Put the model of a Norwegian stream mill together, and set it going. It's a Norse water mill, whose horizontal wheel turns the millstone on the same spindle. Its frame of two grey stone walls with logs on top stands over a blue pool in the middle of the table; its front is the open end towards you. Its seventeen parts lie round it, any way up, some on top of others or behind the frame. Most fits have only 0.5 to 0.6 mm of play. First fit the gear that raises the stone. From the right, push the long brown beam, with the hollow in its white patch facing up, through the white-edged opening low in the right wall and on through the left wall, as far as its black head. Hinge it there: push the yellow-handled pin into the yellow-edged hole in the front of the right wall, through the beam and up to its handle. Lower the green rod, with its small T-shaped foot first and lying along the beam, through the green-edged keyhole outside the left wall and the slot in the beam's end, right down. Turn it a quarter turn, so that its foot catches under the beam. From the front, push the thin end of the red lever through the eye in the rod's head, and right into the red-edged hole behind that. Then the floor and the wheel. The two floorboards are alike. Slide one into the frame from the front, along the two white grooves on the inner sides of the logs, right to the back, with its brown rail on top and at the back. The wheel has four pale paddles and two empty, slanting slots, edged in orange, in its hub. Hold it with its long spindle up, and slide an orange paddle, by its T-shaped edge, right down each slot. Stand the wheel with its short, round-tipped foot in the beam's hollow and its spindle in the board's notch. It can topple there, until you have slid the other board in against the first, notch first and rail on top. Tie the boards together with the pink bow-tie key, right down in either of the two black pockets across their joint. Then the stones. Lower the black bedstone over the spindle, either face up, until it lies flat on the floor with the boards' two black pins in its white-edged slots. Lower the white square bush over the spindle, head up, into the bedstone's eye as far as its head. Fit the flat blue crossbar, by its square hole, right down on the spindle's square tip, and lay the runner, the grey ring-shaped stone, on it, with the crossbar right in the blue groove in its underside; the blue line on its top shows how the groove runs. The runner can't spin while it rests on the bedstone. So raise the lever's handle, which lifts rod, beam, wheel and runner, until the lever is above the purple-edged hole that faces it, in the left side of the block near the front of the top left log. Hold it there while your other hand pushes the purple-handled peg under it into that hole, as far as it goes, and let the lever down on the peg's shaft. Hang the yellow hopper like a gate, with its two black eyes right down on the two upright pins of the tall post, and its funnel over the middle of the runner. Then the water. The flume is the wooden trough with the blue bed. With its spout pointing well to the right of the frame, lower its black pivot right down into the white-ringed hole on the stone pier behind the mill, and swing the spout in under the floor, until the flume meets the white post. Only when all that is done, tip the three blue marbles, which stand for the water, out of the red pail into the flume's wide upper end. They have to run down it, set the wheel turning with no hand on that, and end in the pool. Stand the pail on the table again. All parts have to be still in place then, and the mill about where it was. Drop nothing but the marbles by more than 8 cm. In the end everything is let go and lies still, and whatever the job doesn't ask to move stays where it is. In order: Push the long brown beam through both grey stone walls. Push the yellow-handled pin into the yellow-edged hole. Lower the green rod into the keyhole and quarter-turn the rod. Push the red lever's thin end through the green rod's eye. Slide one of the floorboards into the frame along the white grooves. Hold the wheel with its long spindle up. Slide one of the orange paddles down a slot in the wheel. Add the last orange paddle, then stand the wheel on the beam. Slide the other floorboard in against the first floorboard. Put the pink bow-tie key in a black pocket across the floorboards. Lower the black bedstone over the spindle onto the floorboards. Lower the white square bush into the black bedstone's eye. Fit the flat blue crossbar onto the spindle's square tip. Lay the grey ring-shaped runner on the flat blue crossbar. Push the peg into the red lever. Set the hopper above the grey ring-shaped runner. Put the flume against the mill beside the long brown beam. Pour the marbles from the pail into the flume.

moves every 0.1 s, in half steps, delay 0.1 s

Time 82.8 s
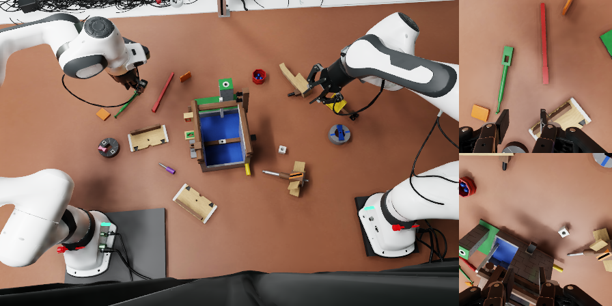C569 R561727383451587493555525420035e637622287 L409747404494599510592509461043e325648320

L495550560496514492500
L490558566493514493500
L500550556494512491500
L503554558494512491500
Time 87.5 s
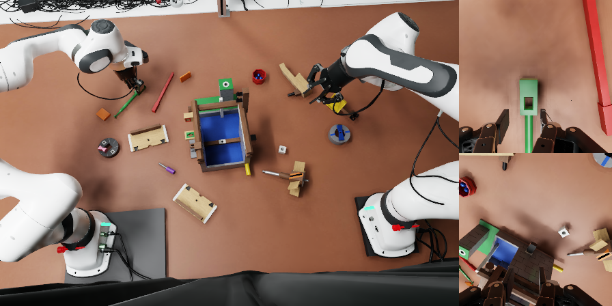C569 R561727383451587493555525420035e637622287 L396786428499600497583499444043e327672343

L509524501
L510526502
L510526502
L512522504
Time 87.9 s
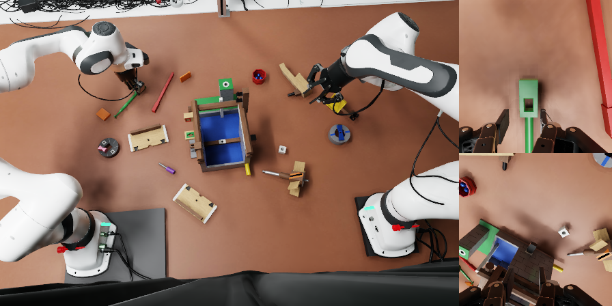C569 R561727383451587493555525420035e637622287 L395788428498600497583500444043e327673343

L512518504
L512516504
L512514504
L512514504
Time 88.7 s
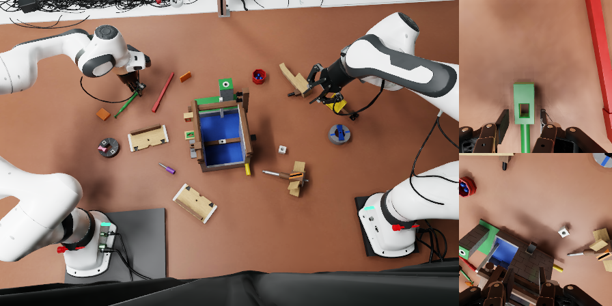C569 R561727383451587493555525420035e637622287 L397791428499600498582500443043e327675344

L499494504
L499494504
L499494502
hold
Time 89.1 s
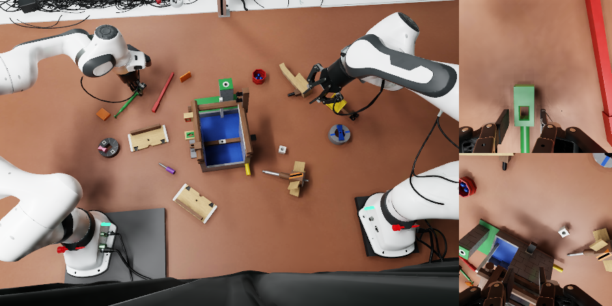C569 R561727383451587493555525420035e637622287 L397791428499600498583500444043e327676344

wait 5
L497502498
L497504498
L497504498
L497504498
L497504498500500500460
L497504498500500500460
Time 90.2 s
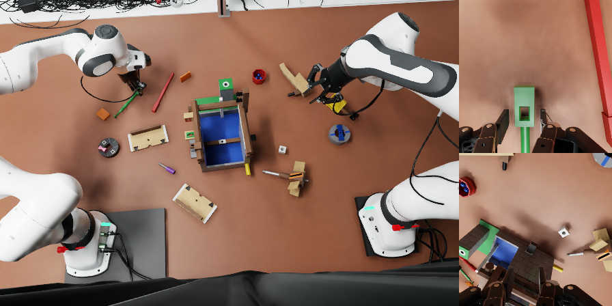C569 R561727383451587493555525420035e637622287 L397791429499600499583500444041e327676344

L497504498500500500461
L497504498500500500471
L497504498500500500476
L497504498500500500476
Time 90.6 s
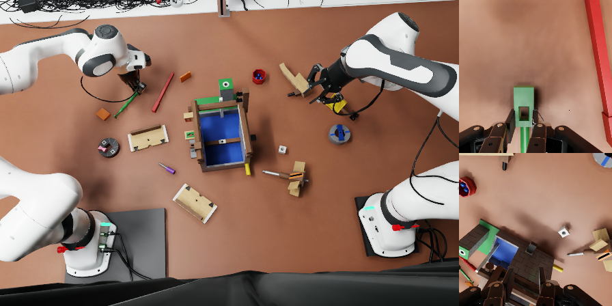C569 R561727383451587493555525420035e637622287 L397791429499600499583500444024e327676344

L497504498500500500476
L500504497
L500504497
L500504497
L500504497
L500504497
L500504497
L500504497
L500504497
L500504497
L500504497
L500504497
L500504497
L500504497
L500504497
L500504497
L500504497
L500504497
R485486504506494502492 L500486497
R470474511509490504492 L500468497
R448454517517484507494 L504442498500502497490
R432440523521478508500 L510418497499506494490
R415422530527472510500 L535396495501514488490
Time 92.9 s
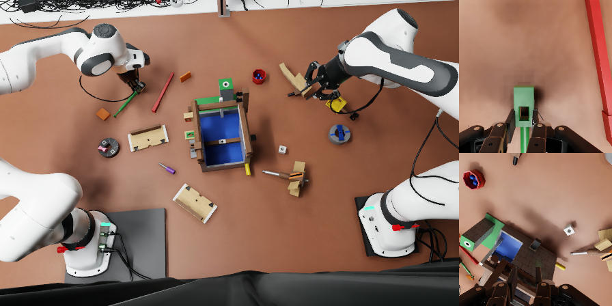C569 R557722384449586494559530425026e637622288 L397789429500600499583499444024e326675343

R403410537532470510500 L559386493501522481490
R395404541536468511500 L585384487502528477490
R393402544539466510500 L603386482504532473490
R390406545540466509500 L615388479505534472490
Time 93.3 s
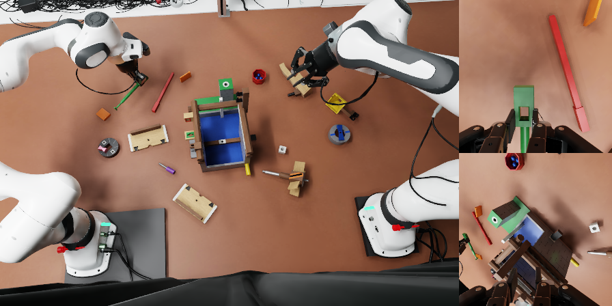C569 R543708388445583499568544442026e637622289 L405774430510599502578494437024e324673341

R388408548541466507500 L624390477507534469490
R385412549543466506500 L628392475507534466490
R383416552543466506500 L631394475509534463490
R391432550539470503500 L619404474508532464490
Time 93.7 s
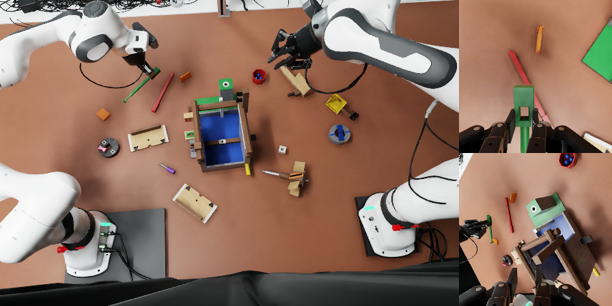C569 R526693394440580506573558465026e634622294 L421759428522598504566489426024e324672340

R399446549535474503500 L606414475509528467490
R406458546532476500500 L598420476507526469490
R433474536523484499500 L574440479506520475490
R433486533523486499500 L572438478506520475490
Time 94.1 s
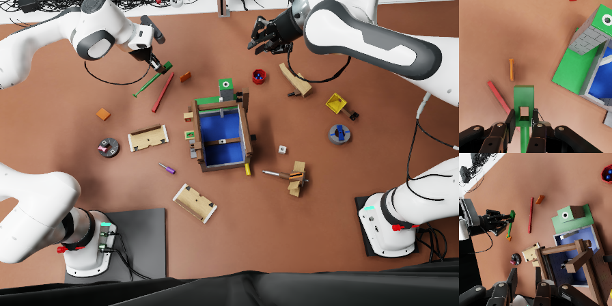C569 R512684399437577510575564485026e629622301 L435748426534594506555486418024e323674341

R430494534524486500500 L579432475507520476490
R421498532526484501500 L587422471508522474490
R438500525522488501500 L572436475505518479490
R447512524519488501500 L573436473506518477490
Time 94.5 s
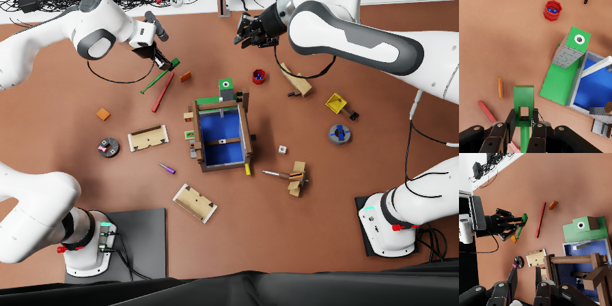C569 R502683402435575513576565498026e625622307 L443741425542590508548485413024e323676341

R455522522519488501500 L578432472509520477490
R455528522520488499500 L586422468510522475490
R466522517516492499500 L571438472507518480490
R478512511512496501500 L572434470508518479490
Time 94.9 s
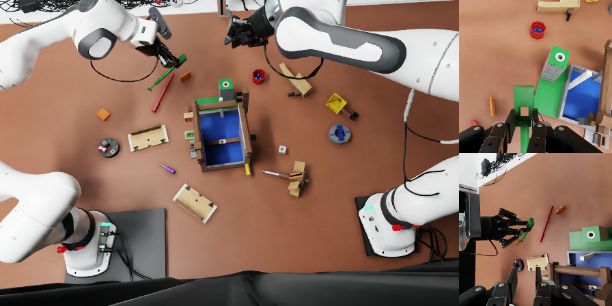C569 R495686404434574515575566507026e621623312 L451733422550586509541486410024e323677342

R489500509507498500500 L576430468509520477490
R495494507507500500500 L583420463511522474490
R497490505507500500500 L567436467508518479490e510500507
R498492503 L566432466509518480490e510498507
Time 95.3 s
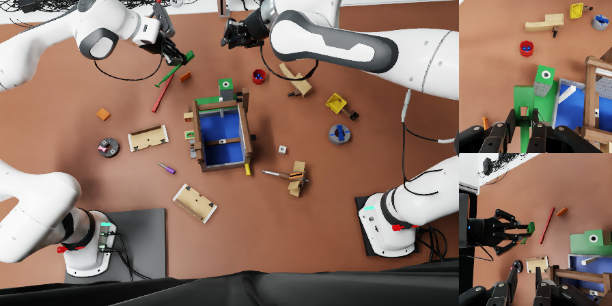C569 R494688405434573515575565510026e620624314 L459725420557581511534489406024e324678343

R499496502 L568426462512520479490
L574416457513520478490
L563432463508518481490
L559436461508516481490
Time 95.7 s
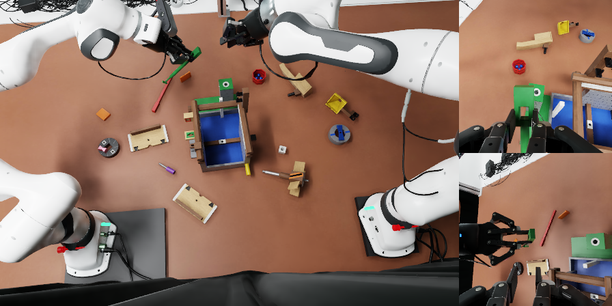C569 R493687406434573517575565511026e620624314 L466716417564576512527493404024e324678343

L554438462510516483490
L553438459510516483490
L548442460509516484490
L540454467506512487490
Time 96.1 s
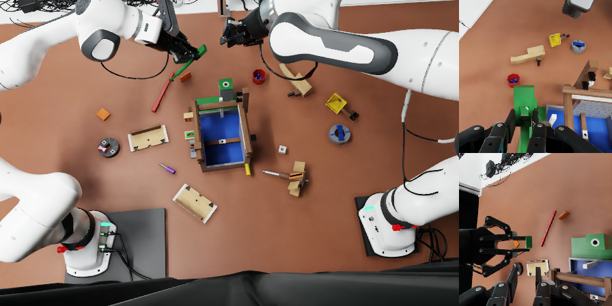C569 R493687406434573517575565512026e620624314 L471709413569572512522496403024e325678344

L541462473506512487490
L542468476506512487490
L542472476505510489490
L541474477505510489490
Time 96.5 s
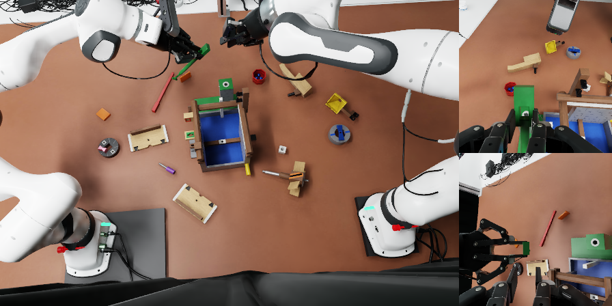C569 R493687406434573517575565512026e620624314 L474705411571569512519498402024e325678344

L539474479507510490490
L538476480507510490490
L538476480507508490490
L533478481504508491490
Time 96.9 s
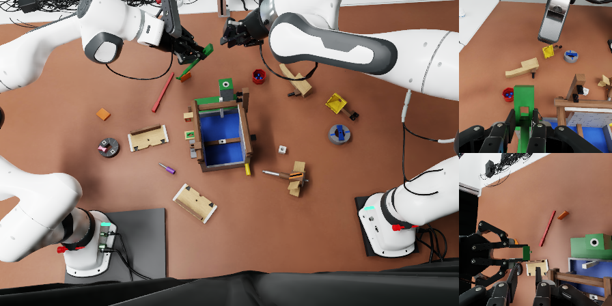C569 R493687406434573517575565511026e620624314 L477704410573567512517499401024e326679345

L529482484503508492490
L525484486502506494490
L522484486502506494490
L521484488503506495490
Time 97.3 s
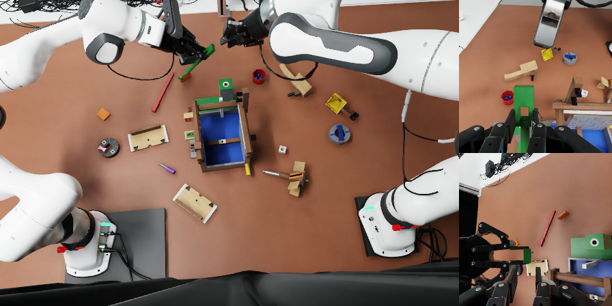C569 R493687406434573517575565512026e620624314 L478703409574566512516500401024e326679345

L521484488503506495490
L518486488502504497490
L513490492
L506494495
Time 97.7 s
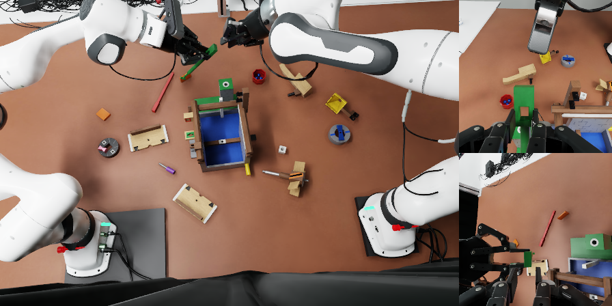C569 R493687406434573517575565512026e620624313 L481702408575565511514501401024e327679346

hold
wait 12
R494506501
R487510501
R482516502
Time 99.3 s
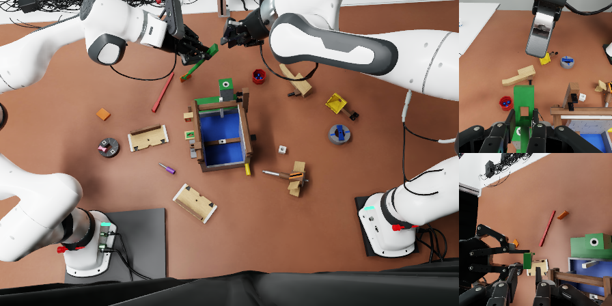C569 R493687405434573517575565511026e620624313 L481701408576564511514501401024e327679346

R477520505
R471524509
R470526511
R469526512
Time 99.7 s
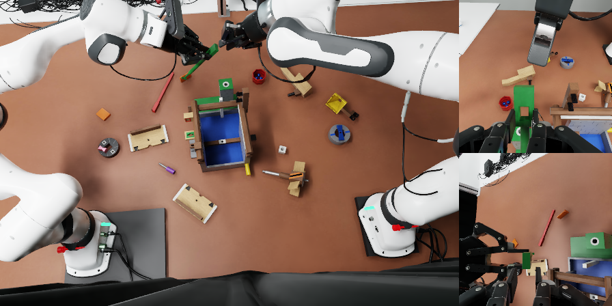C569 R492689405435574517576565511026e619624314 L481701408576564511514501401024e327679346

R466524513
R469516512
R469514512
R466512513
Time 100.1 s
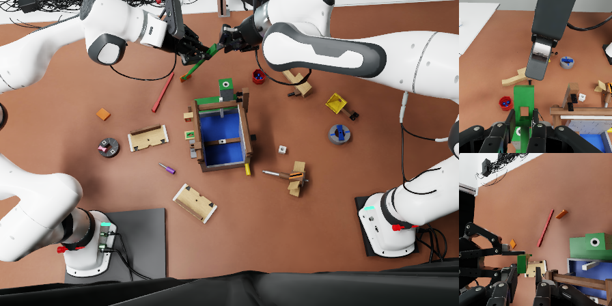C569 R490693405435574518576564511026e618625316 L481701408576564511514501401024e327679346

R468510511
R468510511
R468510511
R468508511
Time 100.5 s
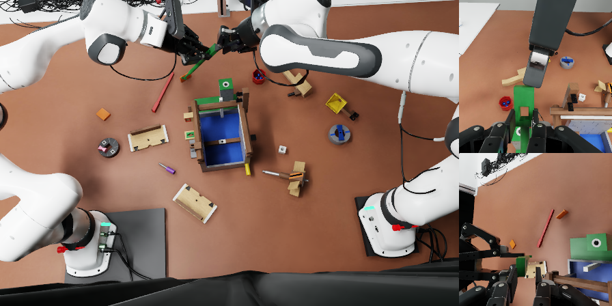C569 R489694406435574518576564511026e617625318 L481701408576564511514501401024e327679346

R468512511
R469510510
R470510508 L504500498
R471510509 L505500496
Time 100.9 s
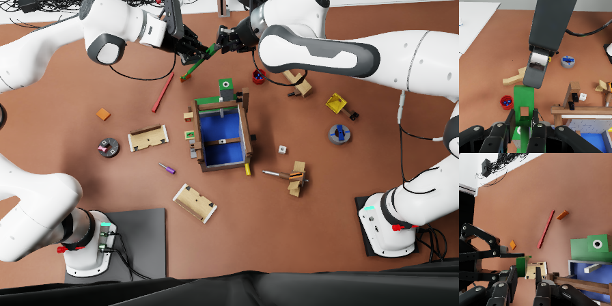C569 R488695406435574518576564511026e616626318 L480701408576564512515501401024e327679346

R471510509 L505500496
R471510509 L505500496
R473508508 L505498496
R475506504 L509496494
R478502504 L511494491
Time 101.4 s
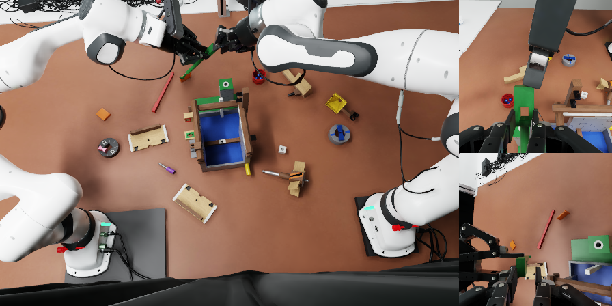C569 R487696407435574518576564511026e616626319 L479702409575565512515501401024e326678345

R482502502 L514492490
R482502502 L514492490
R482502502 L514492490
R482502502 L514492490
R482502502 L514492490
R482502502 L514492490
R482502502 L514492490
R482502502 L514492490
R482502502 L514492490
R482502502 L514492490
R482502502 L514492490
R482502502 L514492490
R482502502 L514492490
R482502502 L514492490
R482502502 L514492490
R482502502 L514492490
R482502502 L514492490
R482502502 L514492490
R482502502 L514492490
R493490500 L514492490
R502480497 L514492490
R515468493 L514492490
R527456492 L514492490
R540448489 L511494495
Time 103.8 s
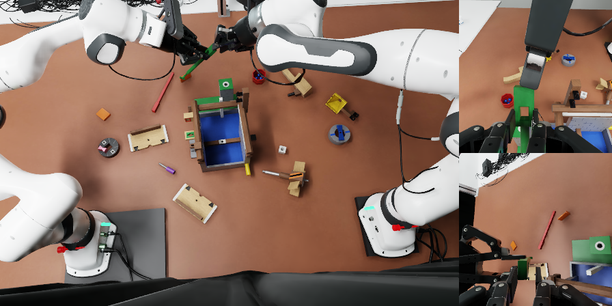C569 R487694407434573518575565511026e616626319 L480702408575565511514501401024e327678345

R552446485 L498500506
R547458482 L490502515
R541474480494498498500 L488502516
R534490480494498498500 L490502515
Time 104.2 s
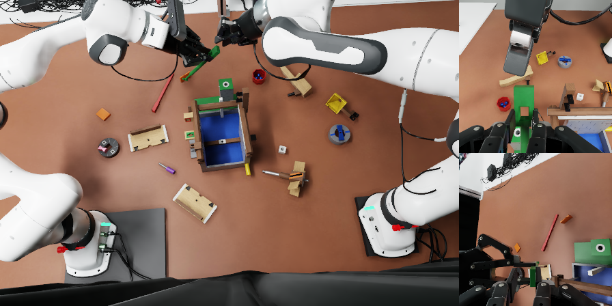C569 R489688408434572520575566512026e618625317 L482701406575565511513501401024e328678346

R530498482494498498500 L493504510
R529500484495498497500 L499504504
R528500485495496497500
R525496486
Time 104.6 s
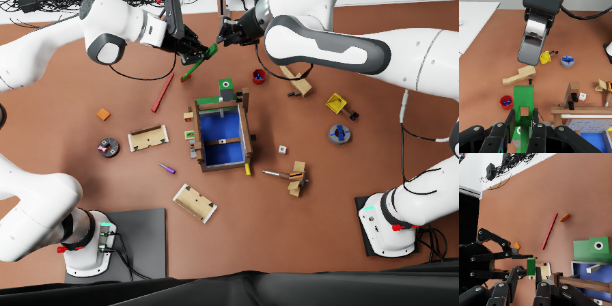C569 R491688407434573518575565511026e619625315 L481701408575565511514501401024e327678345

R517494490 L504500498
R509496494 L504498498
R502500497 L504498498
L504500498
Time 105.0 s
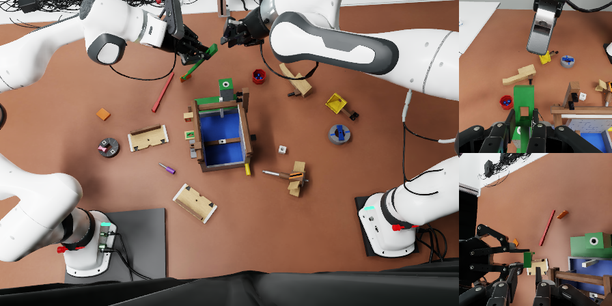C569 R494687405434574517575565511026e620624313 L481701408575565511514501401024e327678346

R498504503
R498502503
R497500505
R495500504
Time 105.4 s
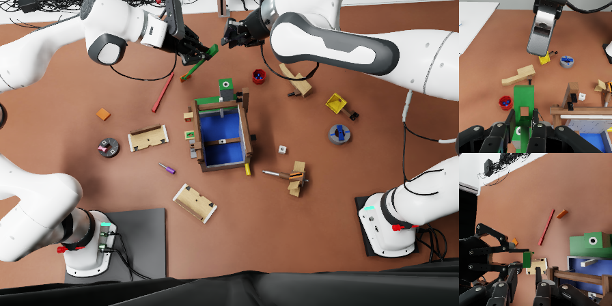C569 R494687405434574517576565511026e620624313 L481701407576564511514501401024e327678346

R495500504
R495500504
R495500504
R495500504
R489506505
R483512503
R478516504
R470516504
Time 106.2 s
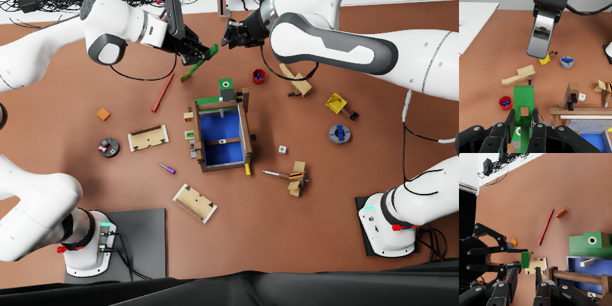C569 R494688405435574516576564511026e620624314 L481701408576564511514501401024e327679346

R467516506
R464516509
R465516512
R465516512
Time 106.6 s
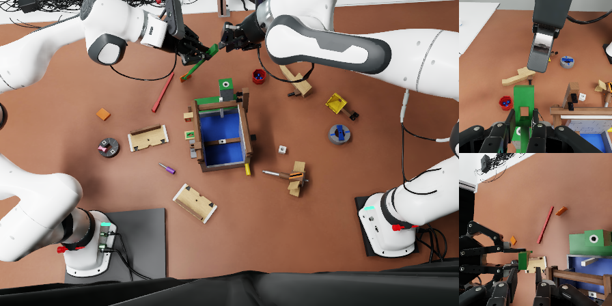C569 R491691405435574515576564510026e618625316 L481701408576564511514501401024e327679346

R470510511
R473508510
R473506510
R476504510
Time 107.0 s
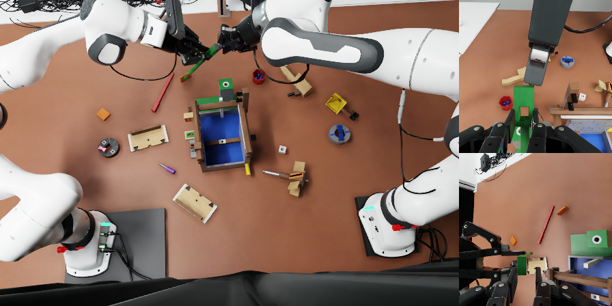C569 R489694406435574514576565510026e617626318 L481701408576564511514501401024e327679346

R476506510
R476506510
R476506510
R474506509
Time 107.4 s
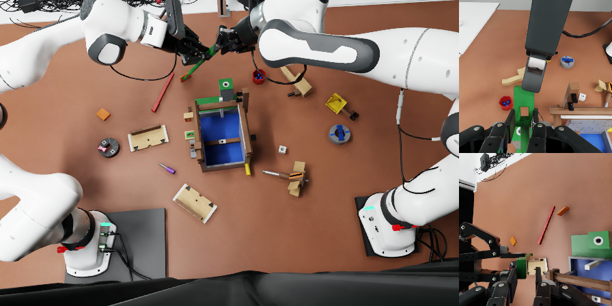C569 R488696406435574514576565511026e616626319 L481701408576564511514501401024e327679346

R477502508
R480500508
R484498506
R485496507
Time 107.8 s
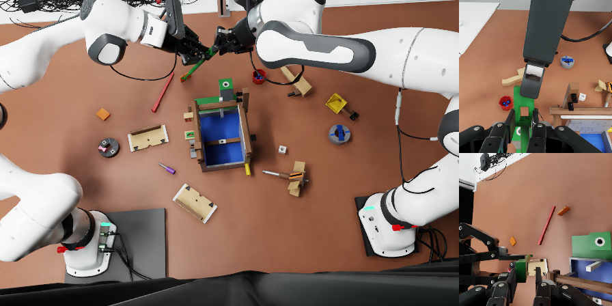C569 R486697407435574514576565511026e615627321 L481701408576564511514501401024e327679346

R488496504
R492498501
R496498502
hold
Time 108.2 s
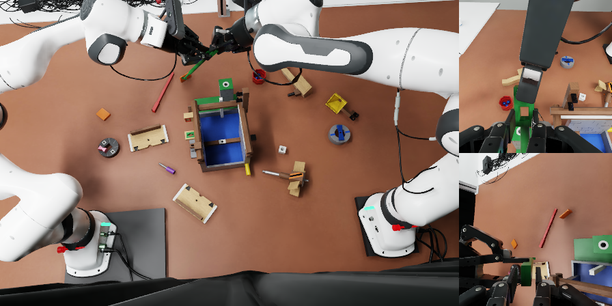C569 R485696407434574516575565512026e614627321 L481701408576564511514501401024e327679346

hold
hold
R503500500498500499474
R503502500498500499474
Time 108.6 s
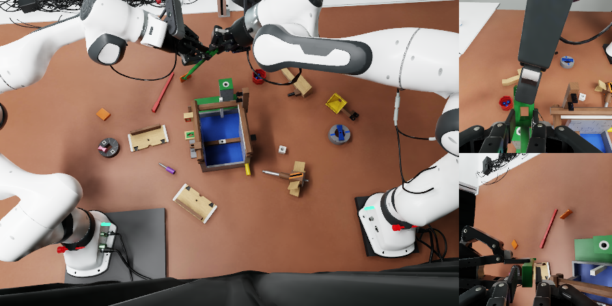C569 R484696407434573517575565511025e614627321 L481701408576564511514501401024e327679346

R503502500500500500478
R501500498500500500488
R501500498500500500488
R501500498500500500488
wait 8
L501500498500502500514
